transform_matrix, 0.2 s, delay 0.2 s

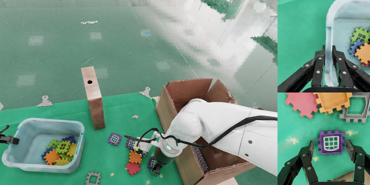R 399 -241 15, 5 3 -100, 84 -54 3, 64. L 566 282 108, 28 -14 -95, -26 -96 7, 13. Camera 222 -55 745, 60 -22 -77, -23 -97 10
right matrix: 0.535 0.843 0.054 0.399 0.843 -0.537 0.030 -0.241 0.054 0.030 -0.998 0.015; gripper: 0.064
left matrix: 0.923 -0.260 0.282 0.566 -0.227 -0.963 -0.145 0.282 0.310 0.069 -0.948 0.108; gripper: 0.013

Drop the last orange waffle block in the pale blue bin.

right matrix: 0.745 0.663 0.068 0.409 0.664 -0.748 0.024 -0.227 0.066 0.027 -0.997 0.036; gripper: 0.065
left gripper: 0.003
